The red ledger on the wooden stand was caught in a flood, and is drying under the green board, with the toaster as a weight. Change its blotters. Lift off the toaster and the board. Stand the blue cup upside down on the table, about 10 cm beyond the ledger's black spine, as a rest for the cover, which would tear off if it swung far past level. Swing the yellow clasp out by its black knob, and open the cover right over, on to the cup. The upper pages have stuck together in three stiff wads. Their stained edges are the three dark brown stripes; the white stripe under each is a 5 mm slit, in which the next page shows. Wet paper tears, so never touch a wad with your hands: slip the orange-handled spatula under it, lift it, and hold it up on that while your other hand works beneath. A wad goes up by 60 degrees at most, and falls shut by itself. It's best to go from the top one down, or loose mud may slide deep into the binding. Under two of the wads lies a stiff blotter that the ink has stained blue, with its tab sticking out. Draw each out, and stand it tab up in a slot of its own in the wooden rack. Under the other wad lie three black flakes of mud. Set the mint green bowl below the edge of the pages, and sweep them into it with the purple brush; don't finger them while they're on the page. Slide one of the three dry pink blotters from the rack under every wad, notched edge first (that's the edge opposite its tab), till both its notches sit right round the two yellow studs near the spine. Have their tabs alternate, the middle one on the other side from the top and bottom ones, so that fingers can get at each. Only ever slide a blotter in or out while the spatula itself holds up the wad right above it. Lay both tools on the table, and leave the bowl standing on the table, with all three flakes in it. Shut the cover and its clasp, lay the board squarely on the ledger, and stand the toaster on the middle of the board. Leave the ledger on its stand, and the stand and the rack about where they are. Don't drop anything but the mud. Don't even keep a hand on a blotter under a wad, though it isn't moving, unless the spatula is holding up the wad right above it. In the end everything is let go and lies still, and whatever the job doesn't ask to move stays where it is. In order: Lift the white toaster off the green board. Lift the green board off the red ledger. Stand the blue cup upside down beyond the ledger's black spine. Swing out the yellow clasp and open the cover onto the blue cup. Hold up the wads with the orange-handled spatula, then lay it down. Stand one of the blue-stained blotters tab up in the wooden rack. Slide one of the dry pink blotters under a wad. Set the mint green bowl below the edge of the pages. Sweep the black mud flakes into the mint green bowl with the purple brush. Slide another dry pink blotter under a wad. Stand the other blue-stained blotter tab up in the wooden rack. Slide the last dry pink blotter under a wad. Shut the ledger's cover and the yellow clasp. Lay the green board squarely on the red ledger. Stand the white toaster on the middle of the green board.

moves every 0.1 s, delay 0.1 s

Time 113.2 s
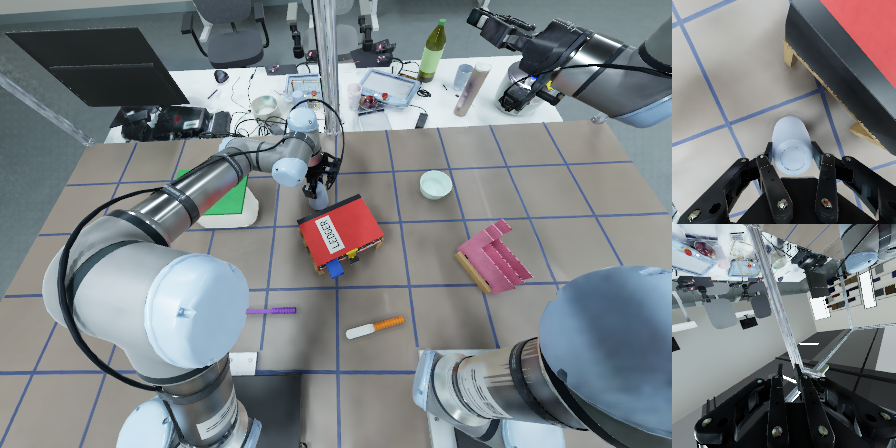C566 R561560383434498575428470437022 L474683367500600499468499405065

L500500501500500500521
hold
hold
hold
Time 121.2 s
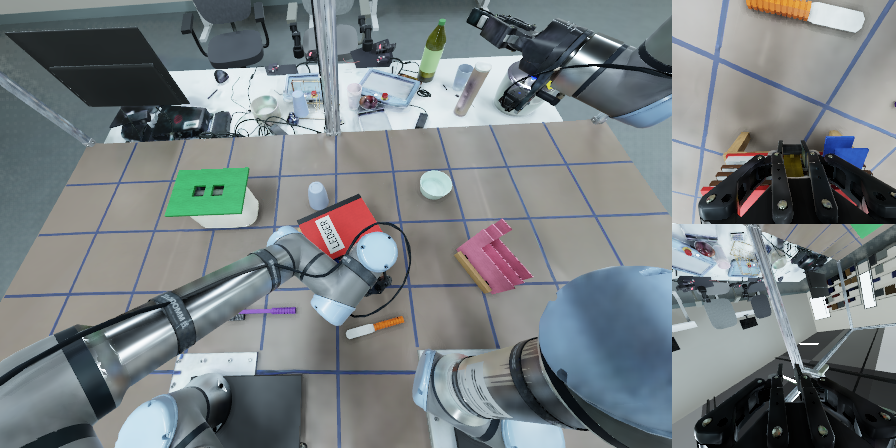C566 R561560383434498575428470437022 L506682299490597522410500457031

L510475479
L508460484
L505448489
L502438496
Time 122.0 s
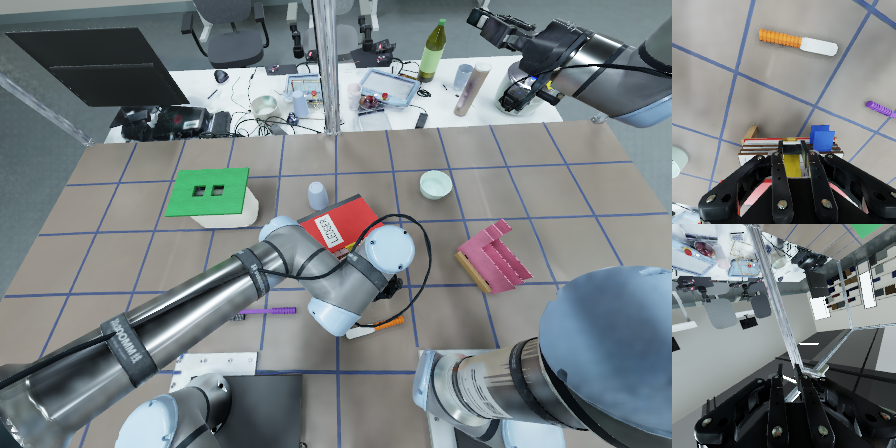C566 R561560383434498575428470437022 L508662295489597521410500457031

L488431525
L486433529
L485435533
L482439537
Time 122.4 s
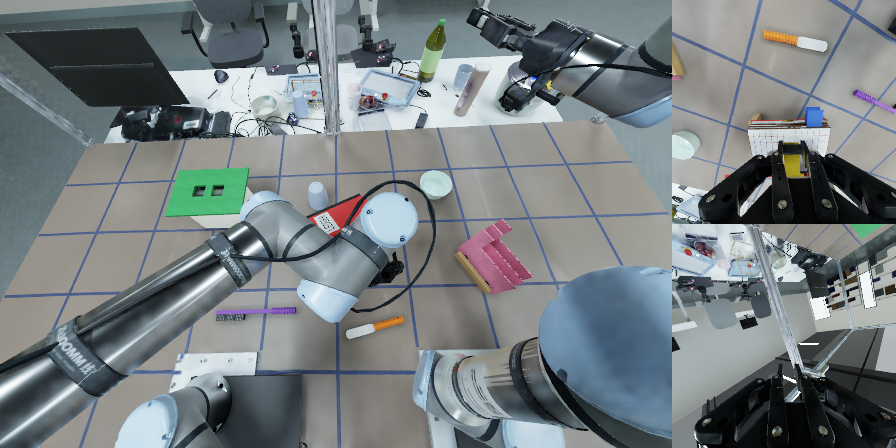C566 R561560383434498575428470437022 L506647301489597521410499457031

L481442541
L477445548
L474447554
L477459548
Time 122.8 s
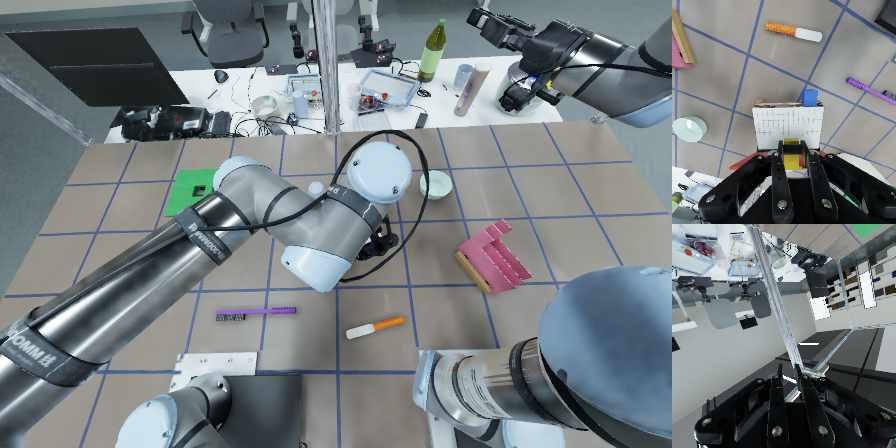C566 R561560383434498575428470437022 L500631312490597521410500457031

L481470540
L484479532
L487485527
L488488524
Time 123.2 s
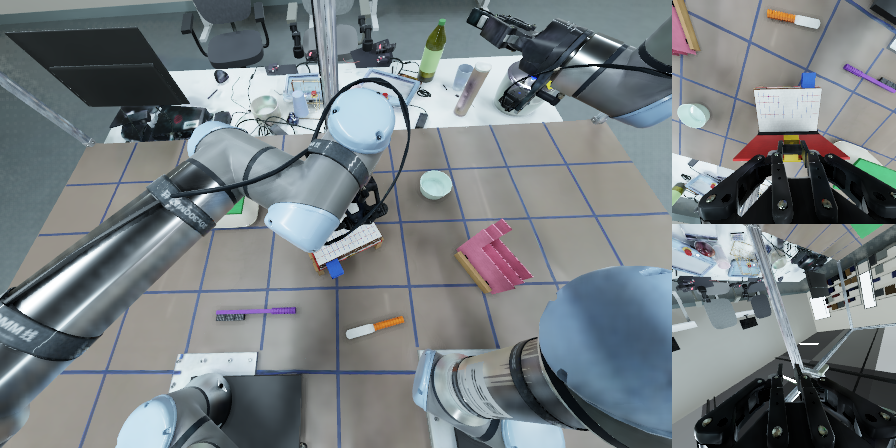C566 R561560383434498575428470437022 L496625321490597521410500457031

L489490523
L489490522
L489491521
L489492521
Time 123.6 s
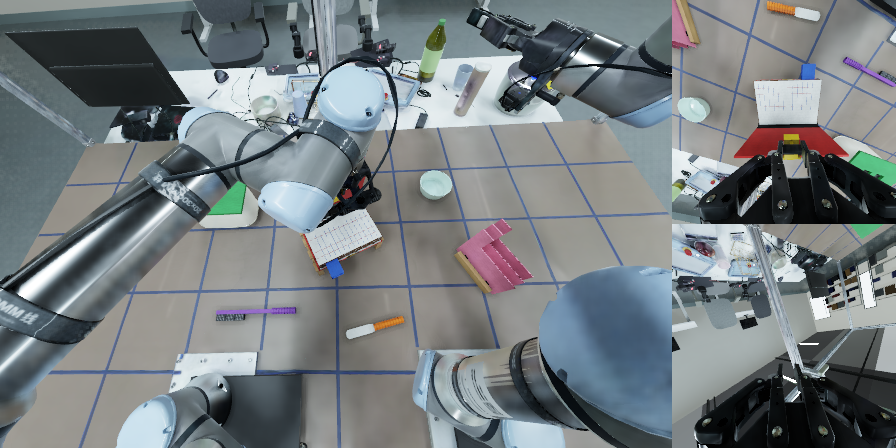C566 R561560383434498575428470437022 L494622326490597521410500457031

L489493522
L489495522
L489495522
L489496522
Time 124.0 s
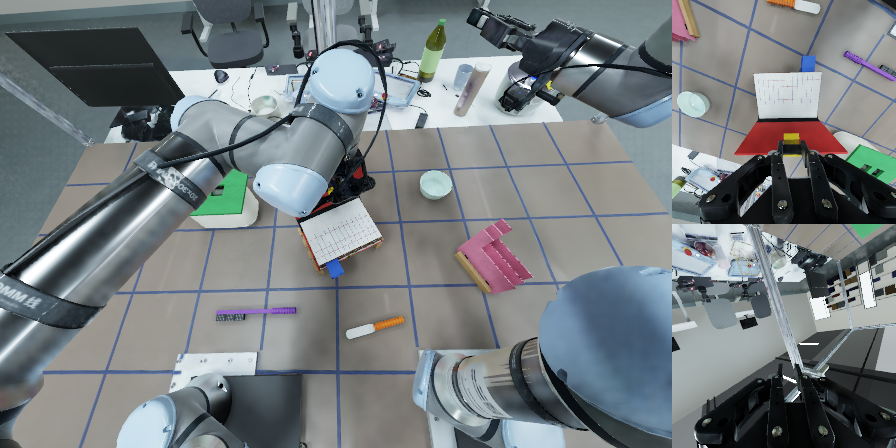C566 R561560383434498575428470437022 L491621332490597522410500457031

L489496522
L489496522
L489496522
L491497517
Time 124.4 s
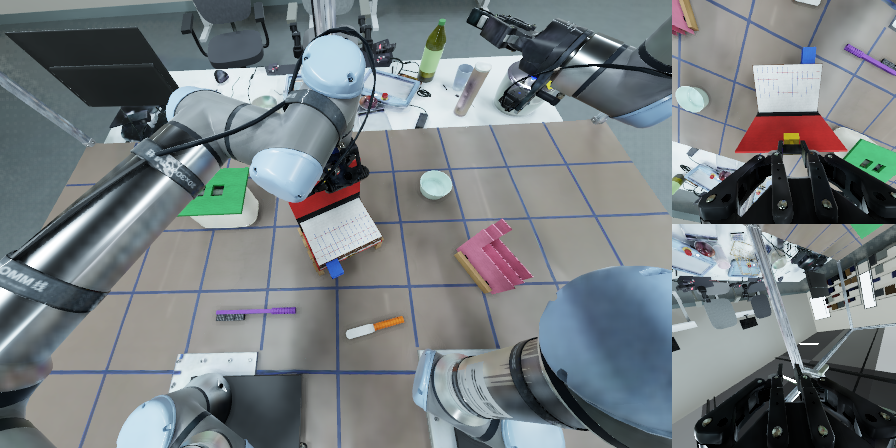C566 R561560383434498575428470437022 L489620337490597522410500457031

L491498517
L491499518
L490500519
L490501521
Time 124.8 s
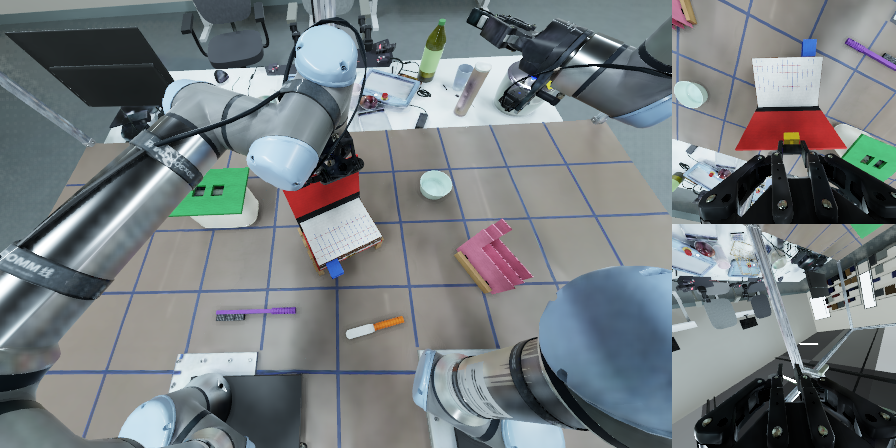C566 R561560383434498575428470437022 L486620341490597521410500457031

L489501522
L489501522
L489501522
L489501522
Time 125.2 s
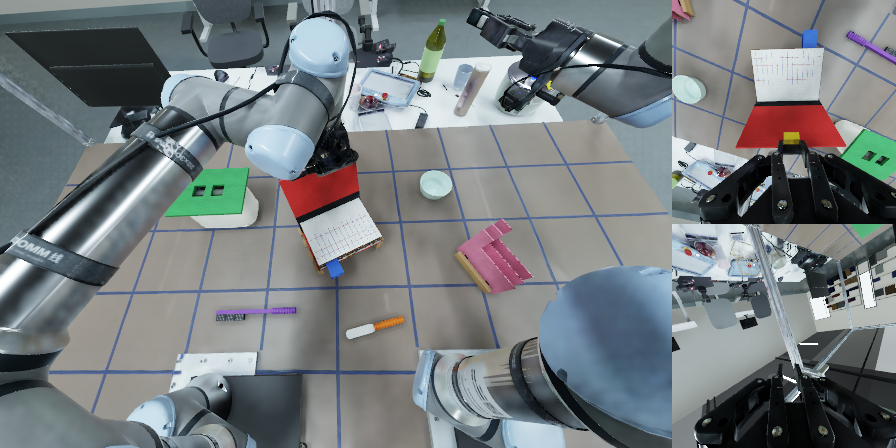C566 R561560383434498575428470437022 L484620346490597521410500457031

L489502522
L489504522
L489505522
L489506522
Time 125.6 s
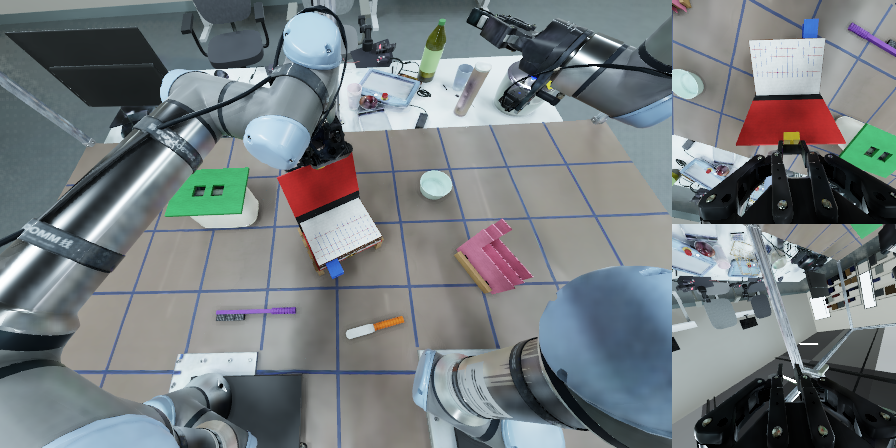C566 R561560383434498575428470437022 L481621352490597521410500457031

L490506522
L490506522
L490506522
L490507522
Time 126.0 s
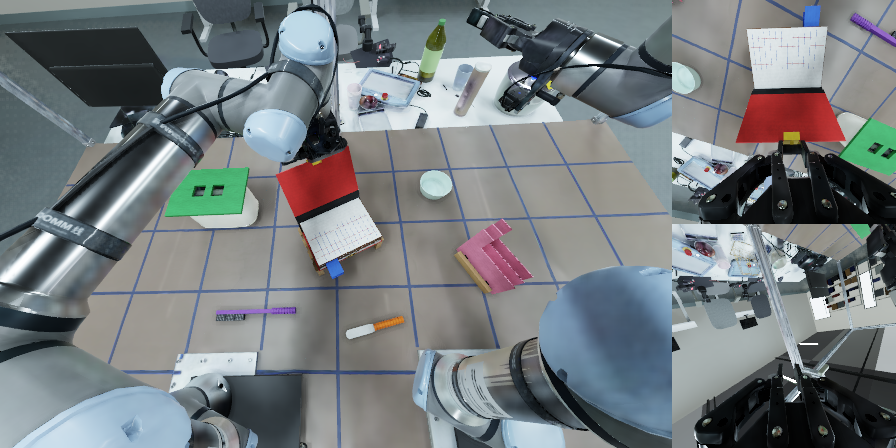C566 R561560383434498575428470437022 L479623357490597521410500457031

L490508521
L490509521
L490510520
L491510520
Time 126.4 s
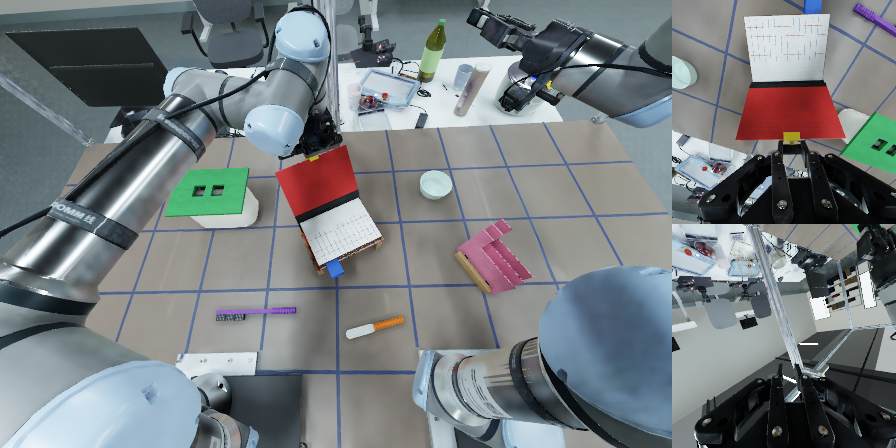C566 R561560383434498575428470437022 L476625362490597521410500457031

L491511520
L491511520
L491512520
L491512519
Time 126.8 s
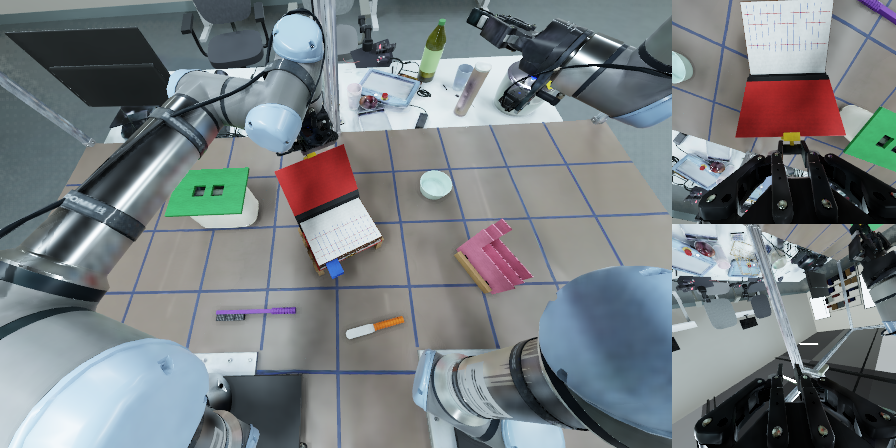C566 R561560383434498575428470437022 L474628367490597521410500457031

L491513519
L492514518
L492515517
L492515517
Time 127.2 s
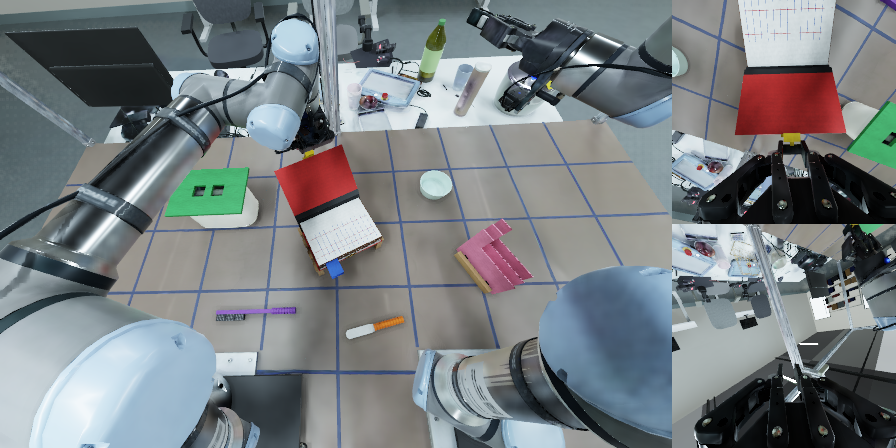C566 R561560383434498575428470437022 L472632371490597521410500457031

L492516517
L493516516
L493516516
L493516516
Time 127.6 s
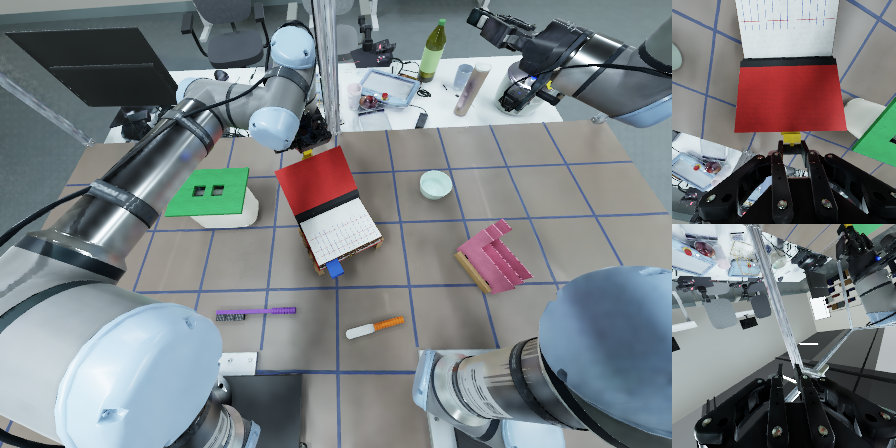C566 R561560383434498575428470437022 L470636375490597521410500457031

L493517515
L493518515
L494518514
L494519513
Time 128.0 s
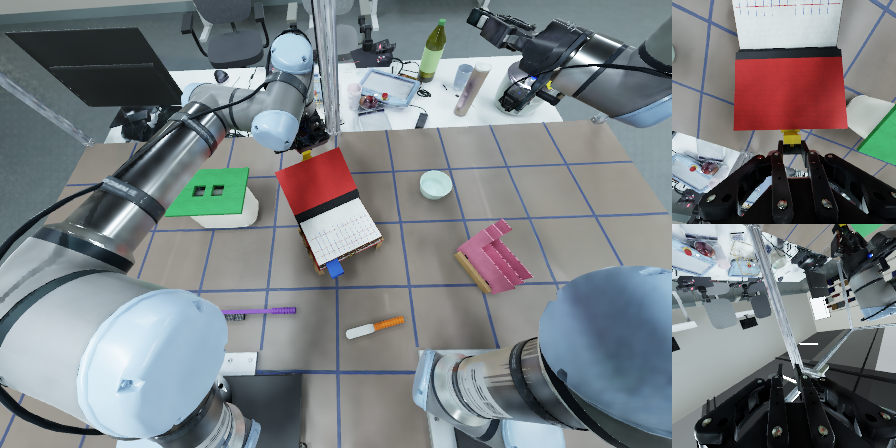C566 R561560383434498575428470437022 L469640378490597521410500457031

L494519513
L494520512
L494521512
L495521512
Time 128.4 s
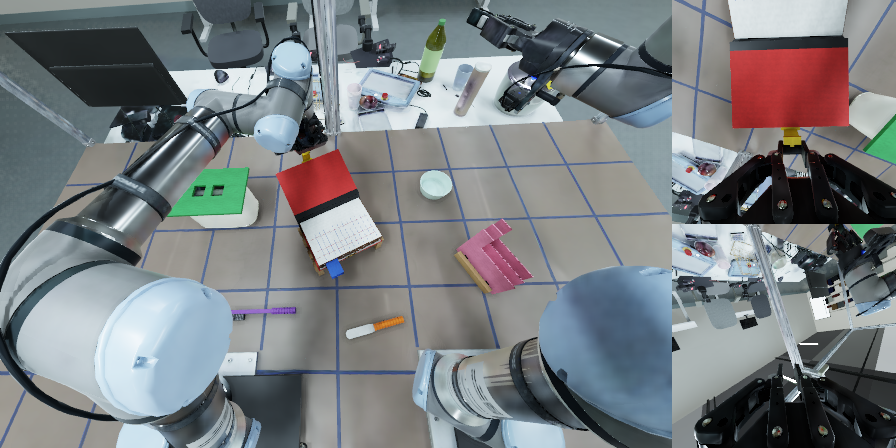C566 R561560383434498575428470437022 L467645381490597521410500457031

L495521511
L496522510
L496522509
L496523508
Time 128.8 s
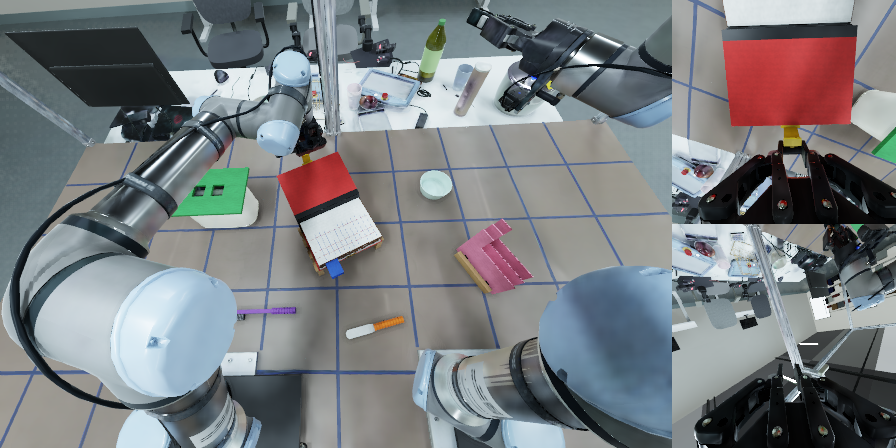C566 R561560383434498575428470437022 L466650384490597521410500457031

L496523508
L497523507
L497523507
L497522507
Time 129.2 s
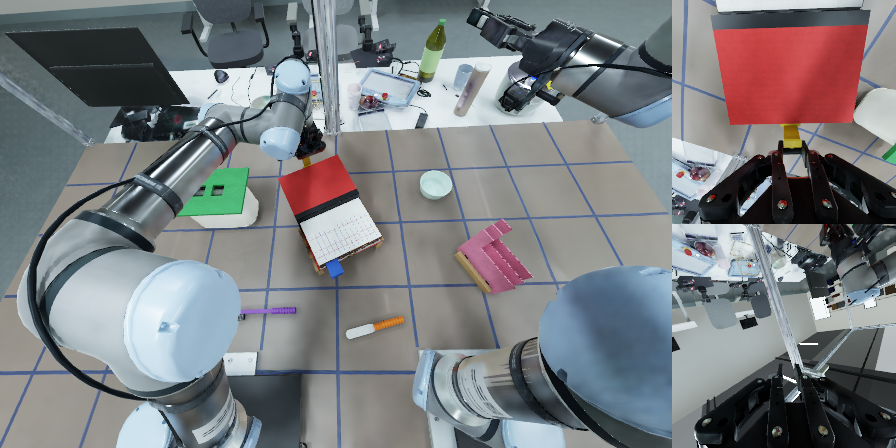C566 R561560383434498575428470437022 L465656386490597521410500457031

L498518505
L498517504
L498516503
L498515503
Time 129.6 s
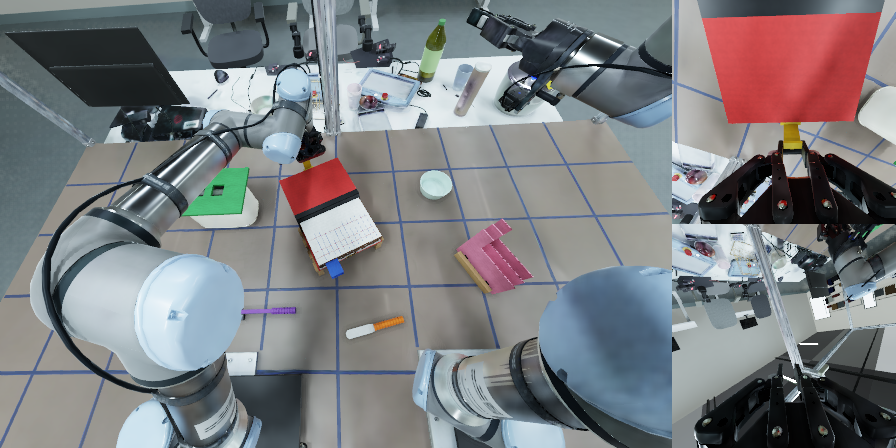C566 R561560383434498575428470437022 L465660387490597521410500457031

L499515502
L499514502
L499513502
L499512502
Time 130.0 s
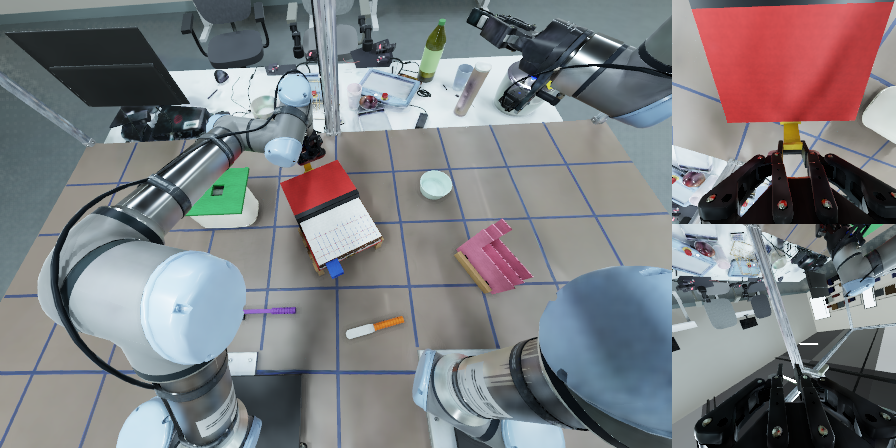C566 R561560383434498575428470437022 L464664388490597521410500457031

L499510501
L499508501
L499507501
L499506501
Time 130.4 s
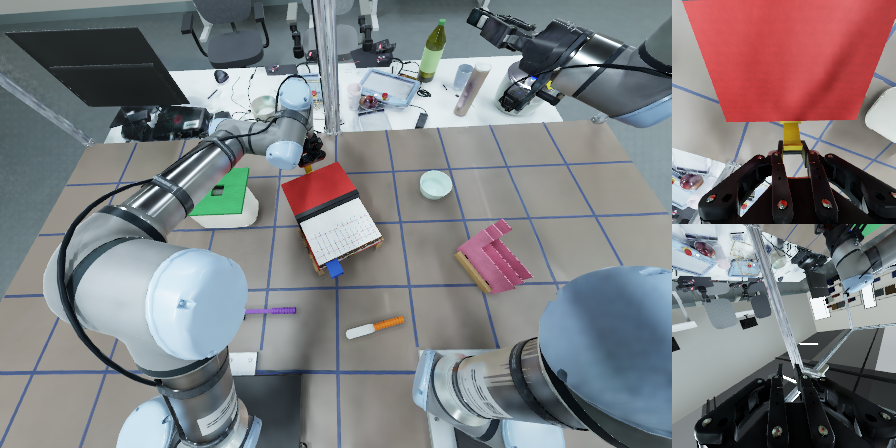C566 R561560383434498575428470437022 L464667388490597521410500457031

L500506501
L500506501
L500506501
L500505500
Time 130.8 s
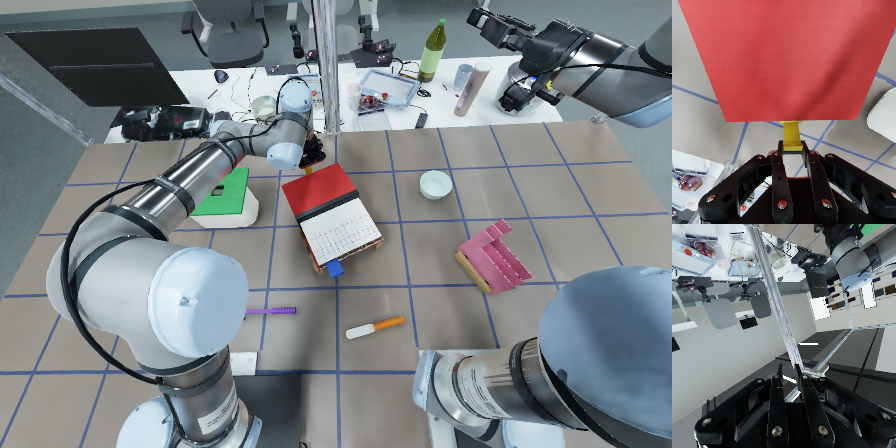C566 R561560383434498575428470437022 L464668388490597521410500457031

L500505500
L500504500
L500504500
L500504500
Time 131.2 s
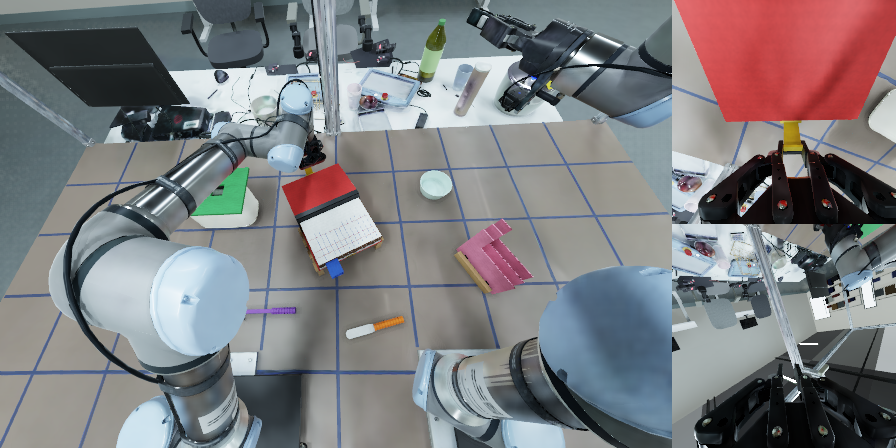C566 R561560383434498575428470437022 L464669388490597521410500457031

L499504500
L499504500
L500504500
L500504500
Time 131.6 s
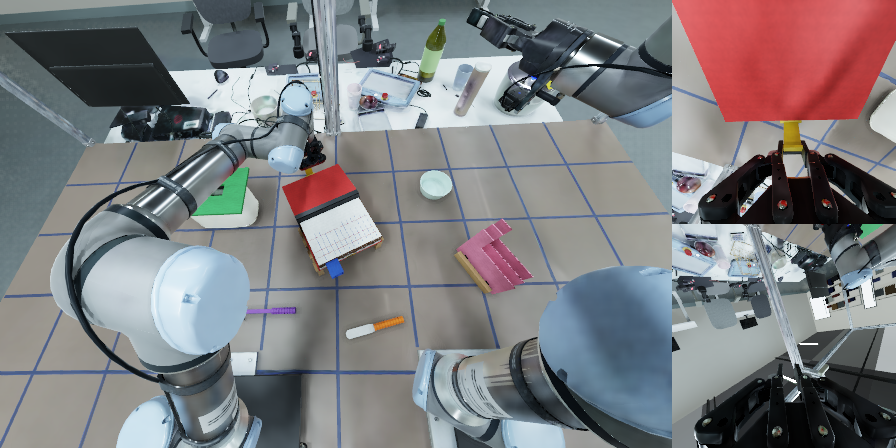C566 R561560383434498575428470437022 L464670388490597521410500457031

L500504500
L500504500
L500504500
L500503500
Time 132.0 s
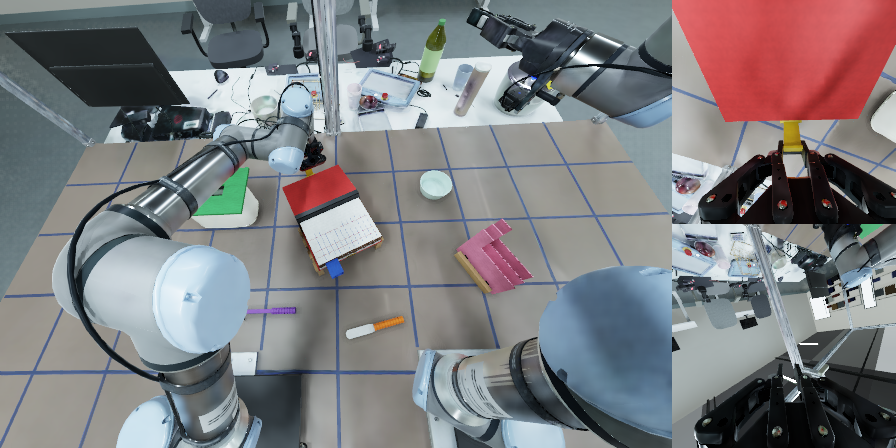C566 R561560383434498575428470437022 L464671388490597521410500457031

hold
hold
hold
hold
L500500500500500500514
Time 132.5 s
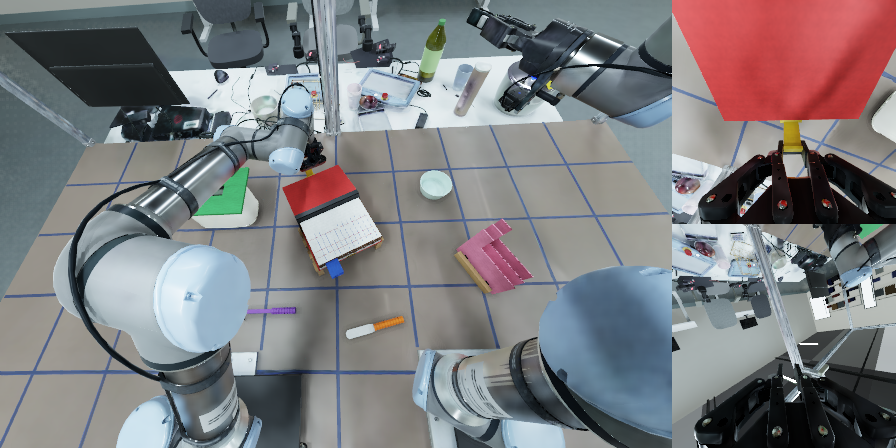C566 R561560383434498575428470437022 L464672389490597522410500457031

L500500500500500500513
L500500500500500500513
L500500500500500500513
L500500500500500500510
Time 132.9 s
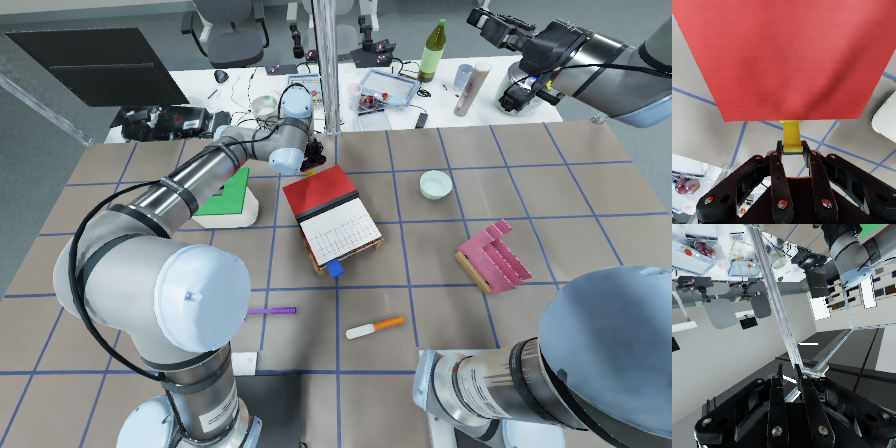C566 R561560383434498575428470437022 L464672389490597522410500457039

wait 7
L503478492
L506457485
L510444467
L515436451
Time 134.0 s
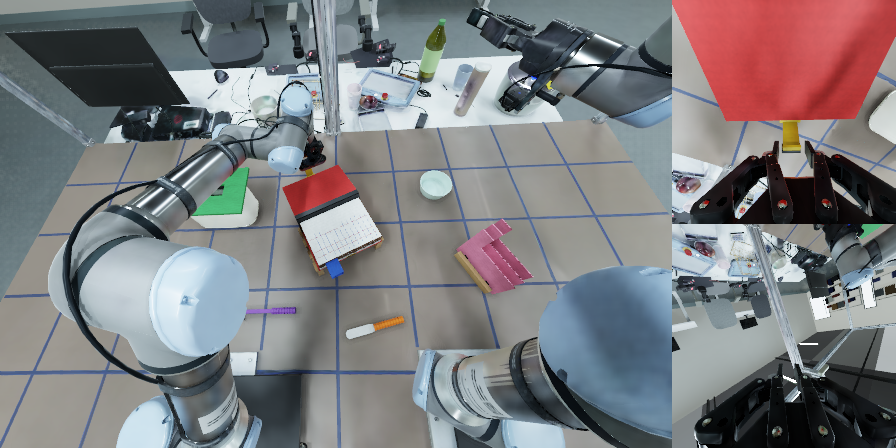C566 R561560383434498575428470437022 L464668387490597521410500457044

L517436439
L514453448
L515455444
L515455441
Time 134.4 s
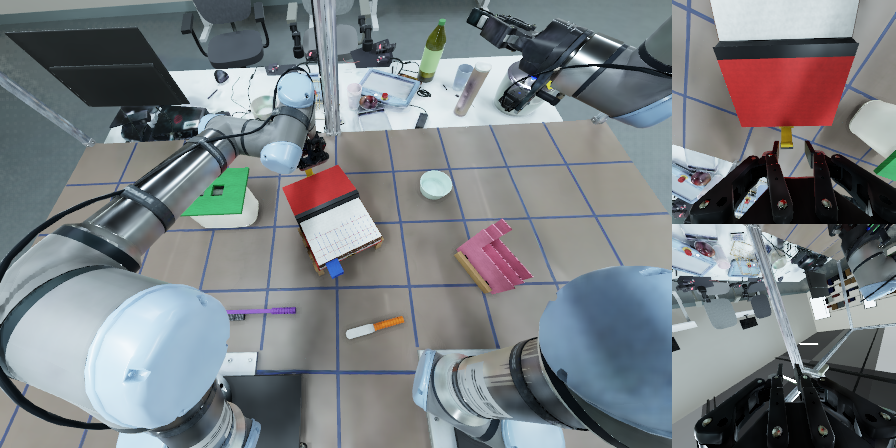C566 R561560383434498575428470437022 L468654375490597522410500457044

L517450434
L519446428
L515458443
L515457441
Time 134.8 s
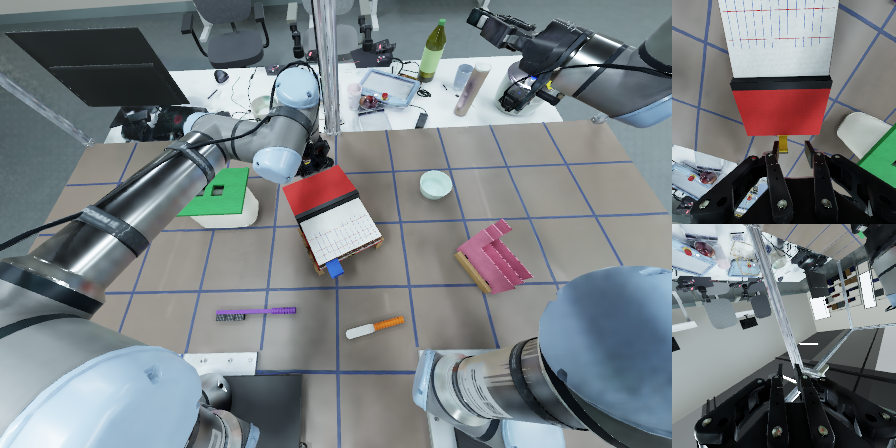C566 R561560383434498575428470437022 L472643360490597522410500457044

L510469458
L507478470
L504487482
L502493491
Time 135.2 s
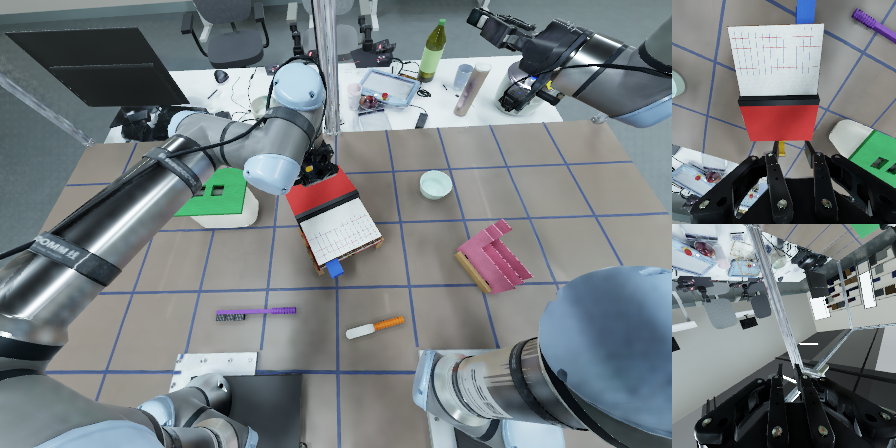C566 R561560383434498575428470437022 L475635350490597522410500457044

L501496495
L501498498
hold
hold
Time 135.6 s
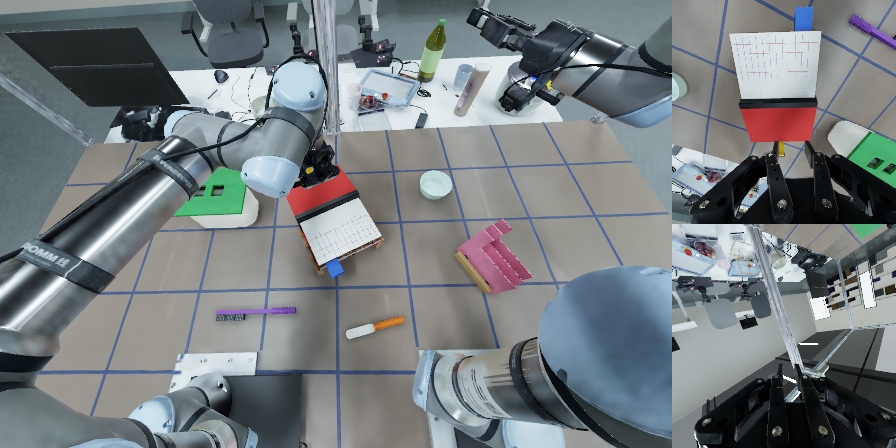C566 R561560383434498575428470437022 L475633348490597522410500457044

hold
L499501502
L499501502
L499501502
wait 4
L504502497500502500500
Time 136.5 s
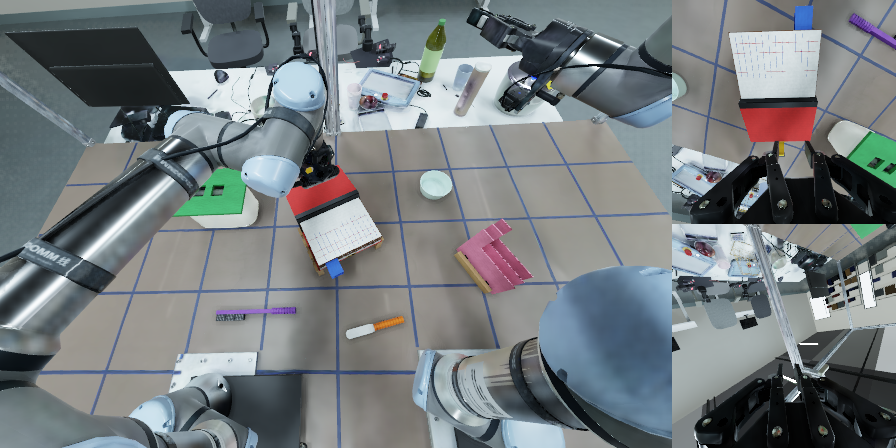C566 R561560383434498575428470437022 L475634348490597522410500457044

L514509491499507501500
L528519480497515501500
L545533465495525502500
L561546450493534503500
L573558434492544504500
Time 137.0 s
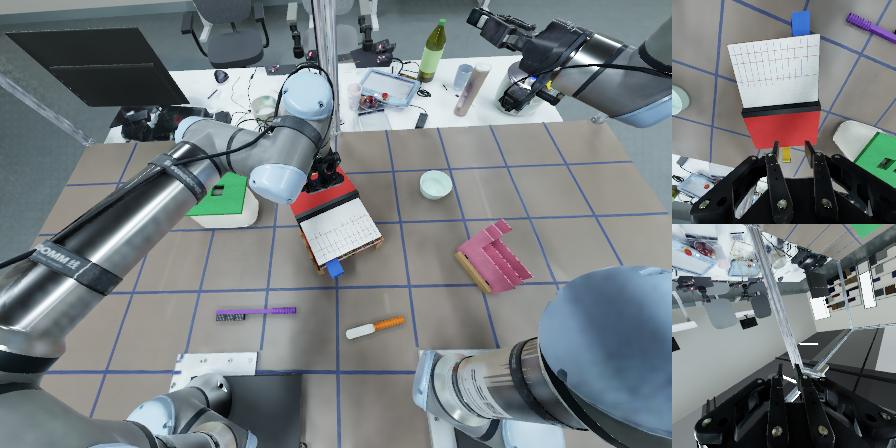C566 R561560383434498575428470437022 L482638343492597521405498470044

L582567417491551504500
L565554431493542503500
L567559419492546503500
L566563407492550504500
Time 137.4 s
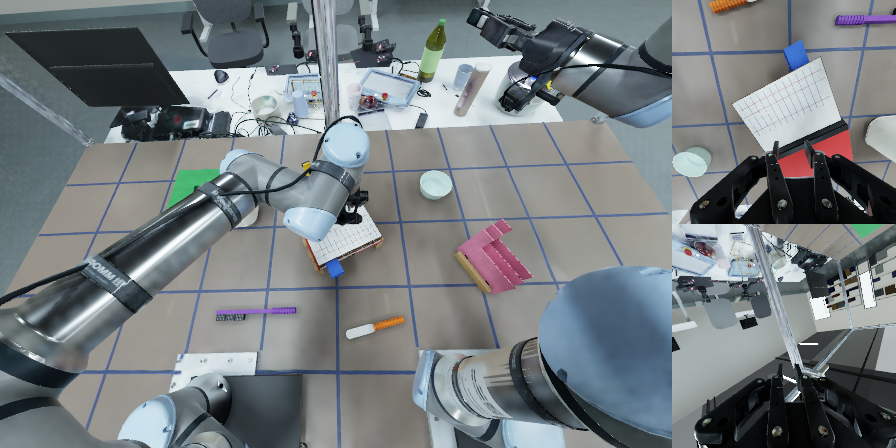C566 R561560383434498575428470437022 L498651328496598517400495504044

L552551423494540503500
L553557408493546503500
L551560397492550503500
L539549415494541503500
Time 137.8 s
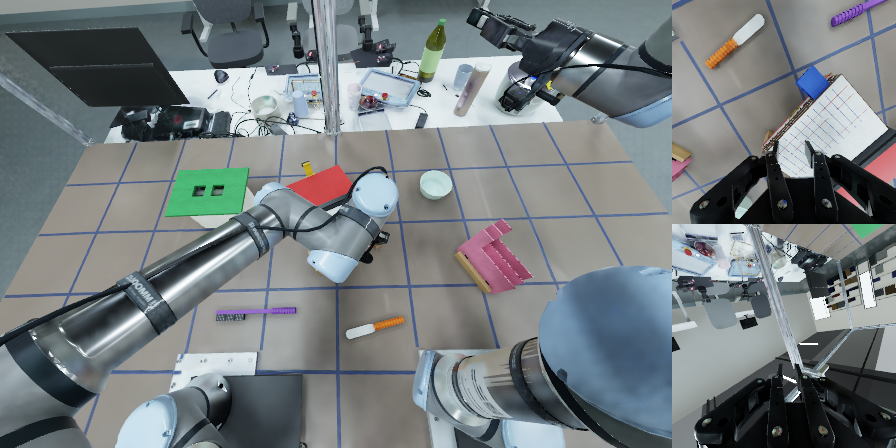C566 R561560383434498575428470437022 L512664308499599512409494540044

L537552404493545503500
L532553398493547503500
L528555390493550502500
L522554389493550502500
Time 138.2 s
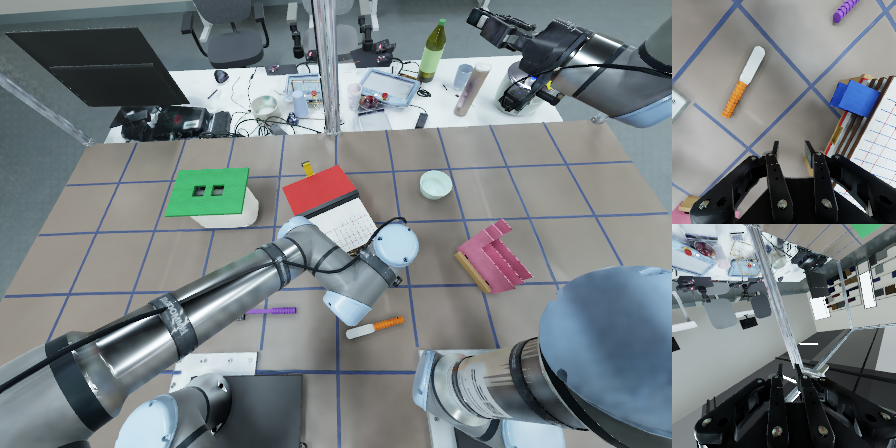C566 R561560383434498575428470437022 L522677286500600507431495572044

L515549397494546502500
L509540413495538502500
L505529435496529501500
L502519457497518501500
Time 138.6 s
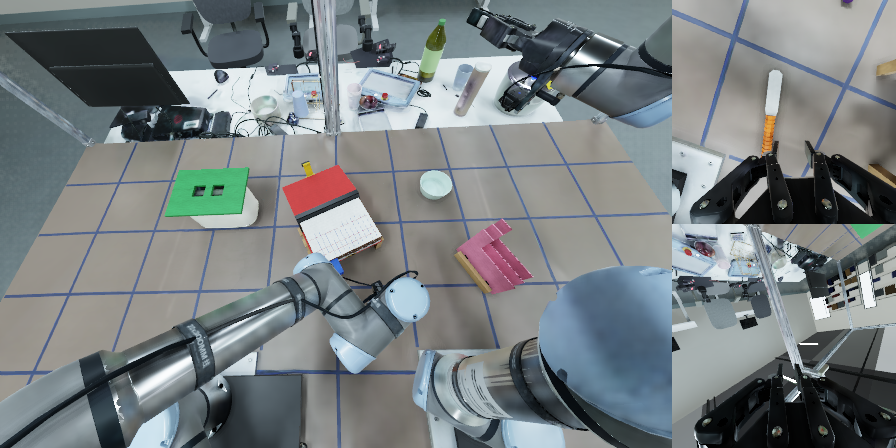C566 R561560383434498575428470437022 L527689262500600502463498593044

L500511474498511500500
L499506486499505500500
L499503492
L499502495
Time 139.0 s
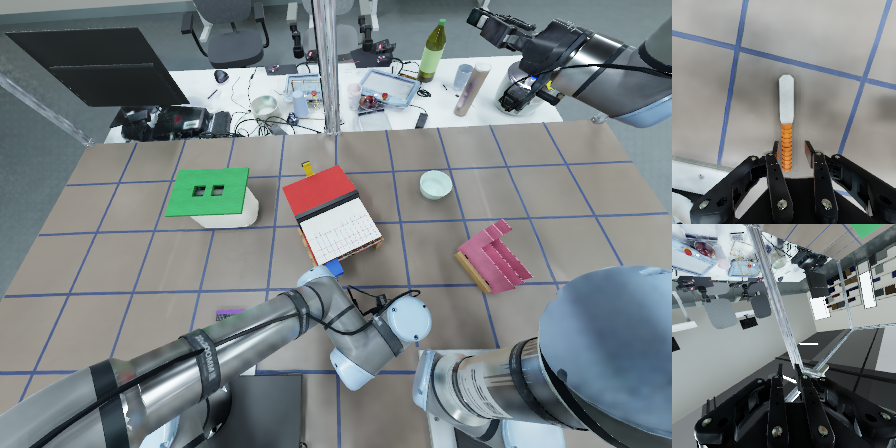C566 R561560383434498575428470437022 L527692254500600500474500597044

L499501497
L499501497
hold
hold
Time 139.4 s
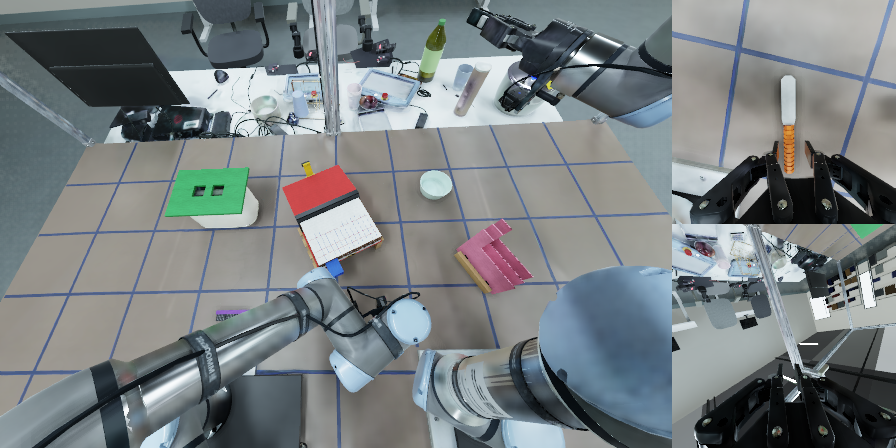C566 R561560383434498575428470437022 L527693253500600500474500597044

hold
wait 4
L500503500
L501506500
L501509499
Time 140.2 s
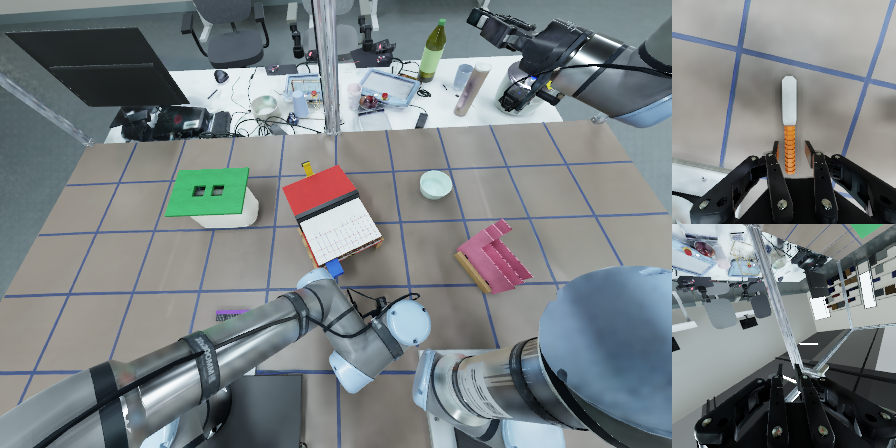C566 R561560383434498575428470437022 L527693253500600500474500597044

L500512498
L500513498
L499513498
L499512498
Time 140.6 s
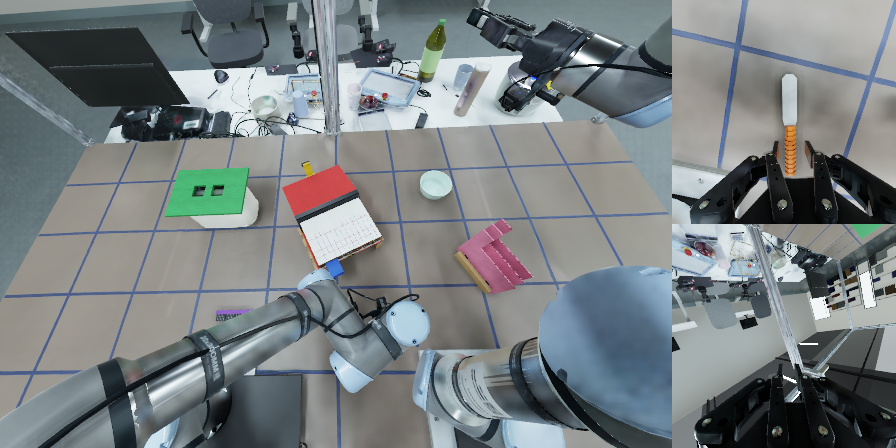C566 R561560383434498575428470437022 L527694253501600500474500597044

L499511499
L499510499
L500510499
L500509499
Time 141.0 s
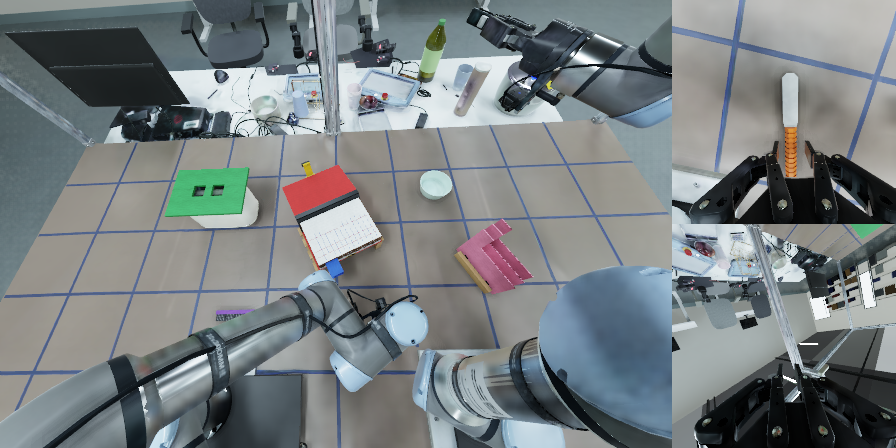C566 R561560383434498575428470437022 L527697252501600500474500597044

L500508499
L499508499
L499507499
L499507499
